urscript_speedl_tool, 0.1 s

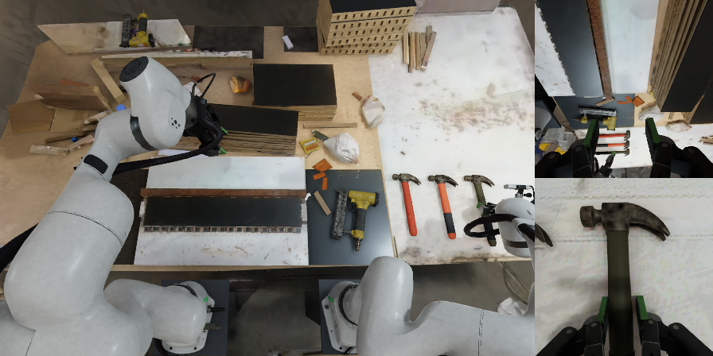R 858 1124 297, -1 87 49, 100 1 -1, 35. L -125 787 397, 38 93 0, 1 0 100, 58. Camera 1137, 1 94 34, 100 -1 0

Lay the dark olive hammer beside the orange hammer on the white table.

speedl(in_tool([0.010, 0.001, -0.013, 0.00, 0.00, 0.00]), a=5) # right
rq_move(103) # right
speedl(in_tool([0.000, 0.000, 0.000, 0.00, 0.00, 0.00]), a=5) # left
rq_move(91) # left
